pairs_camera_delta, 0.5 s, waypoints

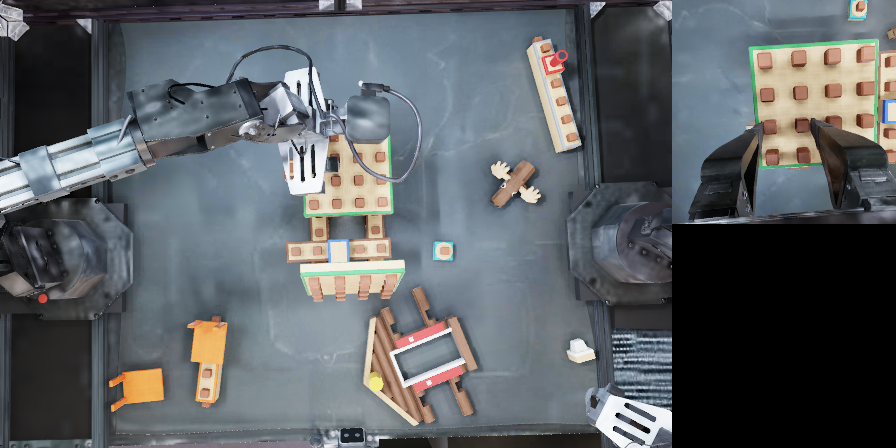R 370 243 649, 1 7 100, 88 48 -4, 58. L -5 -108 685, 42 4 91, 4 100 -6, 45. Camera 856, -1 -7 -100

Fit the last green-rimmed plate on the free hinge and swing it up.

R: position x=+0 y=+0 z=+0 rotation rx=+0.0 ry=+0.0 rz=+0.0 grip=+1 | L: position x=-4 y=+2 z=+16 rotation rx=-0.5 ry=-1.3 rz=+0.5 grip=-45
